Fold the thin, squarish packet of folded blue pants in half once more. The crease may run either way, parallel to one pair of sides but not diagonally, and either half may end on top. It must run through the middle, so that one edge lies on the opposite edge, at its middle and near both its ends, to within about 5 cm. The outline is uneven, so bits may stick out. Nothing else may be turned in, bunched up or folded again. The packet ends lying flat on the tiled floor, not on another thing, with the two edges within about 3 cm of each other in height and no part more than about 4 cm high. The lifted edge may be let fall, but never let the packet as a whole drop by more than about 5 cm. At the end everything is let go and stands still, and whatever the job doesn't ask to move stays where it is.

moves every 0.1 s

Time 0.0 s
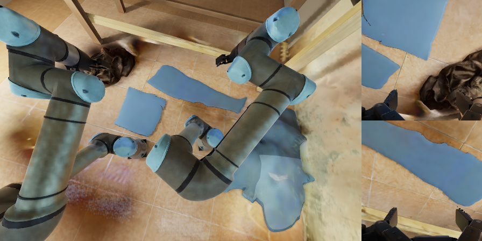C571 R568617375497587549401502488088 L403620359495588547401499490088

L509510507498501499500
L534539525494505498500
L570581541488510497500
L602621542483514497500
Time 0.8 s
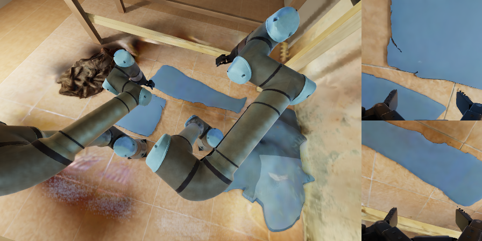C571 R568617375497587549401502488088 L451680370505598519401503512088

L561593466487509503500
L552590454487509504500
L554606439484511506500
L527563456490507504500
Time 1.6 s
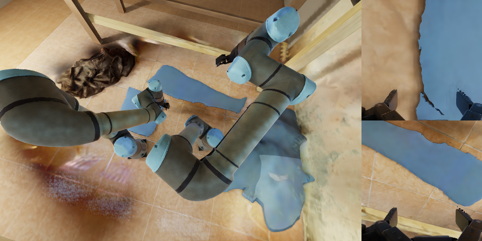C571 R568617375497587549401502488088 L471716350500600500403500524088

hold
L500502500500500500460
L500502499499500500460
L500503499499499500460
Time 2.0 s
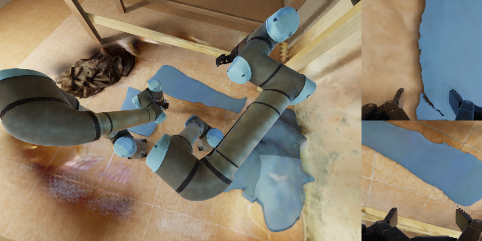C571 R568617375497587549401502488088 L471717350500600500403500524062

L501503499500499500468
L501503500500499500485
L501503499500500500491
L500502499
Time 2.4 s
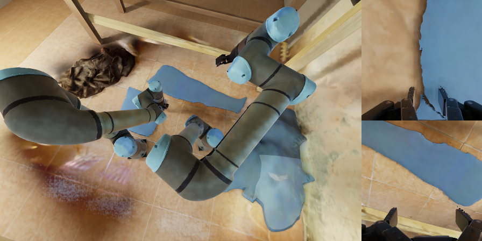C571 R568617375497587549401502488088 L471718350500600500403500523039

L501502499
L500502499
L501503499
L500503500
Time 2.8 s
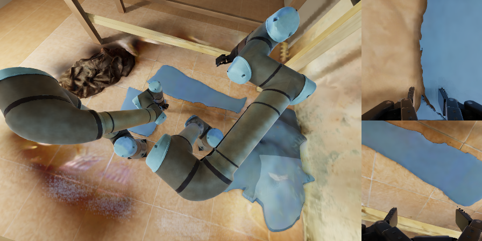C571 R568617375497587549401502488088 L471718350500600500403500523039

L500503500
L500503500
L500503500
L500503500
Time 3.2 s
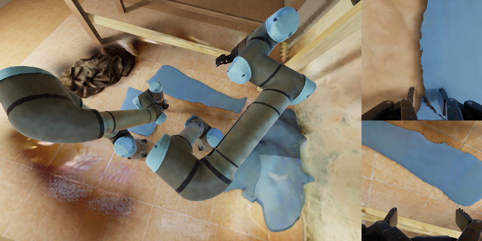C571 R568617375497587549401502488088 L471719350500600500403500523039

L500503500
L500503500
L500503500
L500503500
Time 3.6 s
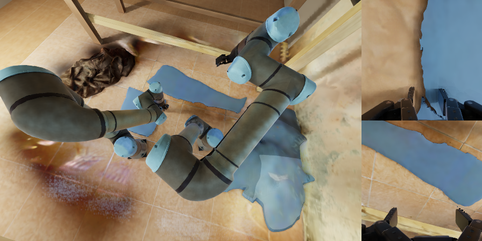C571 R568617375497587549401502488088 L471720350500600500403500523039

L500503499
L500500500
hold
hold
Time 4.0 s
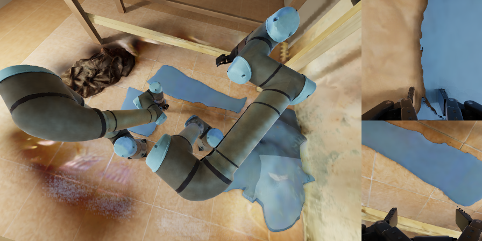C571 R568617375497587549401502488088 L471720350500600500403500523039

L500498500
L501497500
L501498501
hold
